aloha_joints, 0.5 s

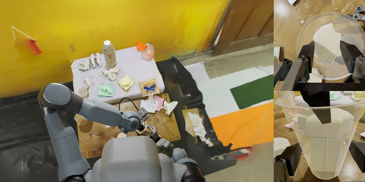R joints -105 67 24 119 7 4 -28, 308 -50 53, 69 68 -26, 70 -71 -1, 69. L joints 130 76 -86 -123 -148 22 -46, 311 -51 104, 19 -18 -97, -77 -64 -3, 40. Camera -6 -13 1285, 42 -3 -91, -7 -100 0
[2.271, 1.324, -1.507, -2.147, -2.581, 0.376, -0.796, 0.39, -1.835, 1.174, 0.425, 2.082, 0.115, 0.069, -0.490, 0.68]

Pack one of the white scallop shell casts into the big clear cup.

[2.288, 1.310, -1.519, -2.141, -2.572, 0.396, -0.806, 0.54, -1.835, 1.174, 0.425, 2.082, 0.115, 0.069, -0.490, 0.28]
